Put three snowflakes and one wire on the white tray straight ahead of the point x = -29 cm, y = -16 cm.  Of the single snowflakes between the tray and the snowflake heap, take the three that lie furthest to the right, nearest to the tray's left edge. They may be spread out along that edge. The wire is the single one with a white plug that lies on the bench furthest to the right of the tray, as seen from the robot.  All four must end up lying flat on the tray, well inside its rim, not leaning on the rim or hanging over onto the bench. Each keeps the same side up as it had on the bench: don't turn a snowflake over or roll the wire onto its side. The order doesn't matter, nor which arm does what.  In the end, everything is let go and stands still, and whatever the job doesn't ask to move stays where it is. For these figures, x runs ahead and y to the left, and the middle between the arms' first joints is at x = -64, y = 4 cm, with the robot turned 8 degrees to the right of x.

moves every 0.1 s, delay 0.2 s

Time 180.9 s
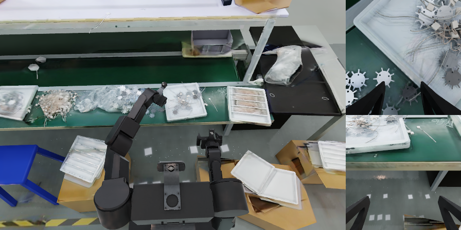C554 R549767407496540592600501504099e565775291 L480754459532585541579500438049e422719373

L491512509501493499500
L499512504501495499500
L503513500500497499500
L505514498
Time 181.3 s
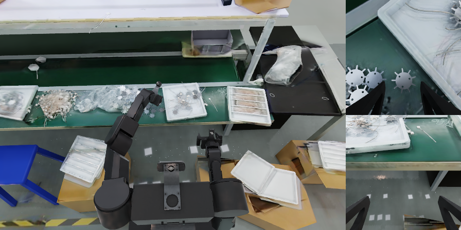C554 R549767407496540592600501504099e565775291 L472759465528584546584501446049e422719373

L507510498500499499500
L506507499500498499500
L506508499
L507505499
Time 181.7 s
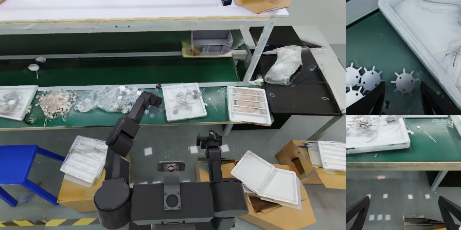C554 R549767407496540592600501504099e565775291 L472764465527584547586500450049e423721373

L505506499
L505506499
L505507498
L506505498
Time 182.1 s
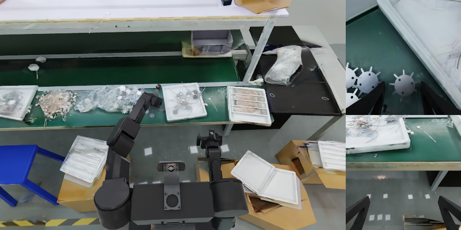C554 R549767407496540592600501504099e565775291 L472766465527584547587500451049e424722373

L506504498
L505504498
L505504498
L505504498
L505504498
L505504498
L506504498
L505504498499500500470
L506504498499500500470
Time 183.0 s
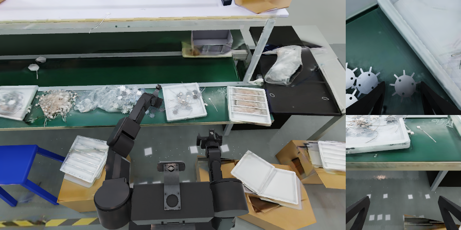C554 R549767407496540592600501504099e565775291 L472766465527584548587500451049e424722373

L506504497499501499482
L506504497499501499494
L506497497499501499494
L505490497499501499493
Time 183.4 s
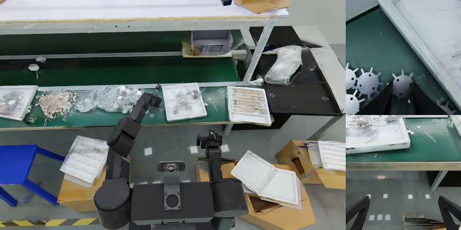C554 R549767407496540592600501504099e565775291 L472766466527584548587500451026e424722373

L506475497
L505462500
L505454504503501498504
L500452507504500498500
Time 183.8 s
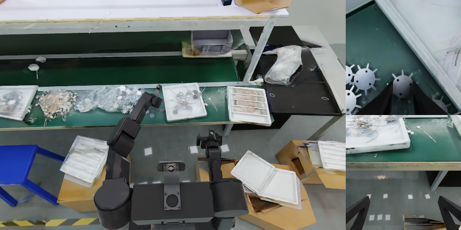C554 R549767407496540592600501504099e565775291 L473765463526586544587499450026e424721373

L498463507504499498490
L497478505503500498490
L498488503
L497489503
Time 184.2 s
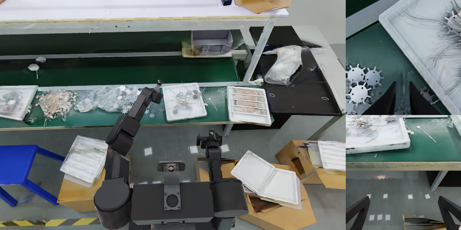C554 R549767407496540592600501504099e565775291 L475755464526585545587500450016e423719374

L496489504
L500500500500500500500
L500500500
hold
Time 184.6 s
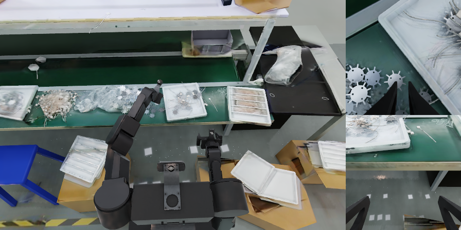C554 R549767407496540592600501504099e565775291 L475754464527585545586500450015e423719374

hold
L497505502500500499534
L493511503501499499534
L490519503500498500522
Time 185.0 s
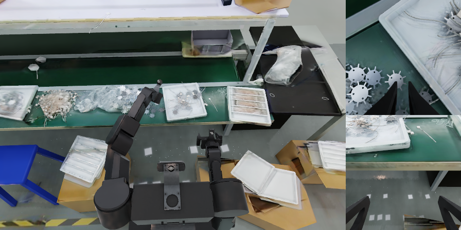C554 R549767407496540592600501504099e565775291 L475754464527585545586500449021e423719374

L490524501
L491527499
L494525498
L496520498499499501500
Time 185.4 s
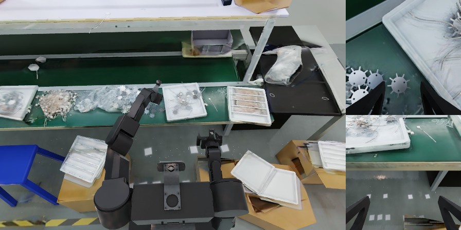C554 R549767407496540592600501504099e565775291 L473758466528583548587499450049e423719374

L499516497
L500516496
L500516497
L500516498
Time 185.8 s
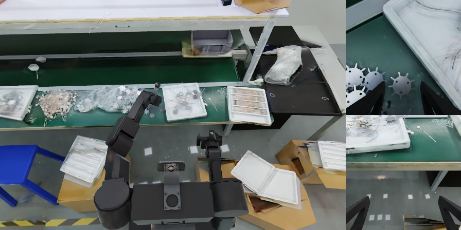C554 R549767407496540592600501504099e565775291 L472762466528583548587499451049e423721373

L500516497
L502513496
L504510496
L504507497
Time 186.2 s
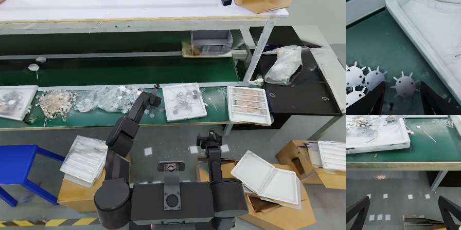C554 R549767407496540592600501504099e565775291 L470765466527583548588499452049e423721373

L504507497
L505507497
L504507497
L504506497
L502504498
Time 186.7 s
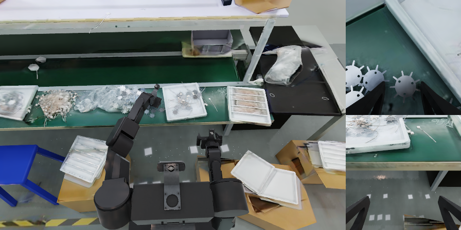C554 R549767407496540592600501504099e565775291 L471766466527584548588499452049e423721373

L502504498
L502504498500500500470
L502504498500500500470
L503504497499501499482
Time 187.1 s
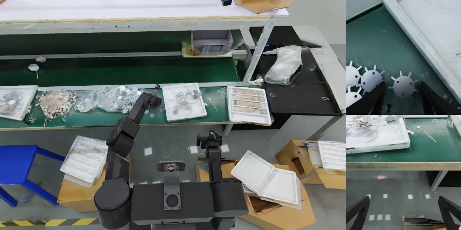C554 R549767407496540592600501504099e565775291 L471766466527584548588500452043e423722373

L504504497499501499493
L503497498499500500493
L503490498499500500493
L503475498
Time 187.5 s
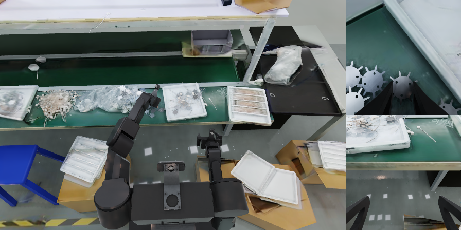C554 R549767407496540592600501504099e565775291 L471766466526584548588500452027e423722373

L501461501
L500453505504500498490
L495451509505499498490
L492460511505499498490
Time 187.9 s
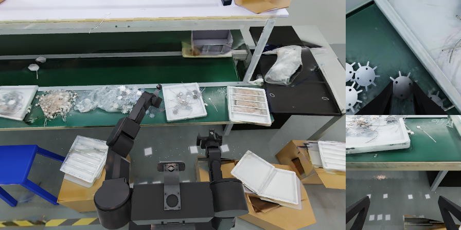C554 R549767407496540592600501504099e565775291 L473763463526586543587499450027e423721373

L491472510504499498490
L491482508503498499490
L490484507503498499490
L491484507503498499490
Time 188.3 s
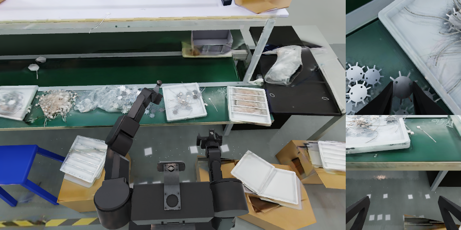C554 R549767407496540592600501504099e565775291 L474756463527585545586499450027e422719373

L491484507502498499490
L493486506
L497489505
L498496502
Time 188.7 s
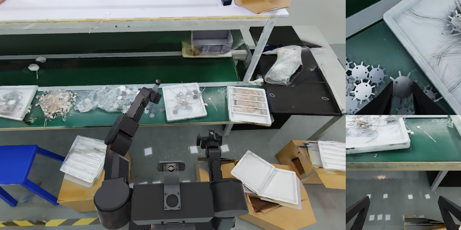C554 R549767407496540592600501504099e565775291 L472754464527585546587499451027e421719373

hold
hold
hold
hold
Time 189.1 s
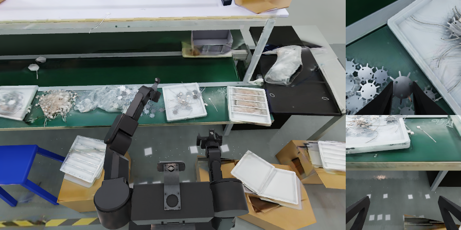C554 R549767407496540592600501504099e565775291 L472752465527584547587499451027e421718374

hold
L515499497
L530498494
L535498492
L544497490501505500490
L542500490501503501490
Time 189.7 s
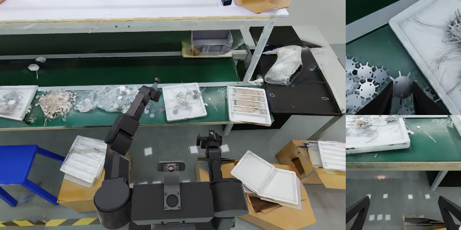C554 R549767407496540592600501504099e565775291 L474751465526584547589498454027e423718374

L543502489
L538502489500503501490
L531511491500503501490
L522519493
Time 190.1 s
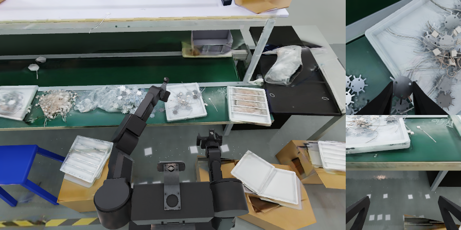C554 R549767407496540592600501504099e565775291 L488749463528584548588498453027e430718375

L520524492
L520525491
L515519493
L508517495
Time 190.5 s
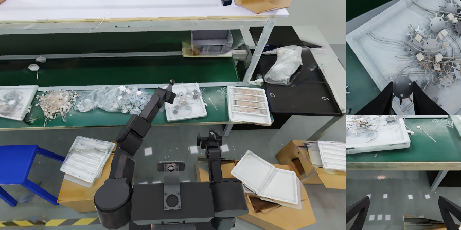C554 R549767407496540592600501504099e565775291 L495752462528583548588498452027e435720376

L504517496
L504520495
L505520495
L506518495
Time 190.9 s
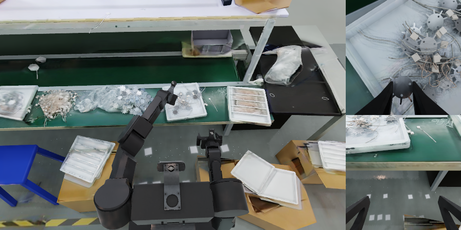C554 R549767407496540592600501504099e565775291 L497755462528583548588498452027e437721376

L507516495
L507516495
L506514495
L506512494
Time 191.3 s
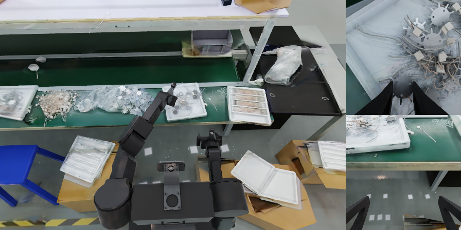C554 R549767407496540592600501504099e565775291 L497758462528583548588498452027e437722375

L506509495
L507509495
L507508495
L507508495
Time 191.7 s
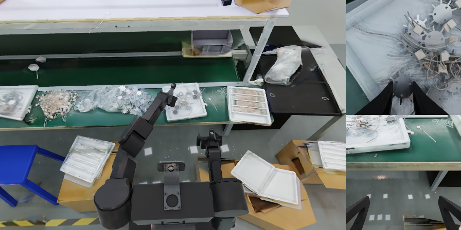C554 R549767407496540592600501504099e565775291 L496759462528583548588498452027e437722375

L506507495
L502505497
L499502500
hold
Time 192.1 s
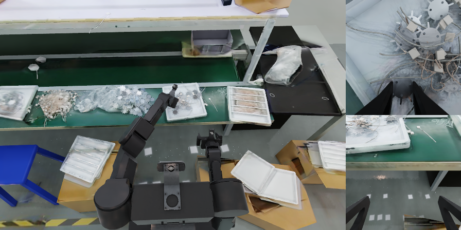C554 R549767407496540592600501504099e565775291 L498761461528584547587498451027e438723375

hold
hold
hold
L500498500501500500514
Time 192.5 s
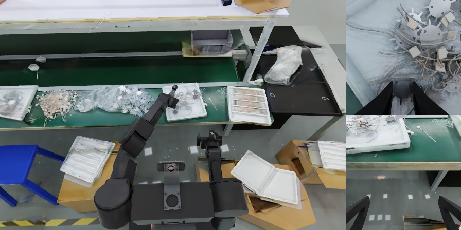C554 R549767407496540592600501504099e565775291 L498762460527584547587499451027e438723375

L500498500501500500514
L501491500500500500512
L501484500
L498472498501505499500
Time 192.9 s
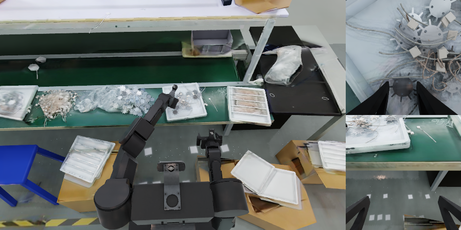C554 R549767407496540592600501504099e565775291 L498762460527584547587499451039e438723375

L495460498502510499500
L478464497503511499509
L465475494503511498509
L459487489502511498506
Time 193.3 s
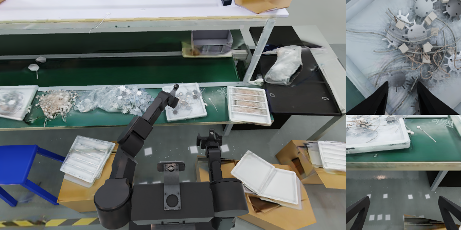C554 R549767407496540592600501504099e565775291 L498755457531585542582499442042e434722375

L461502486500511499500
L467513484500513499500
L472516486500511499500
L481519493499510499500
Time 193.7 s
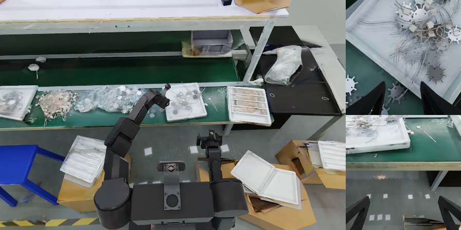C554 R549767407496540592600501504099e565775291 L485752453539584538569500428049e420721372

L493519497499511499500
L498521500498509500500
L499513502499506501500
L501505505500505500500
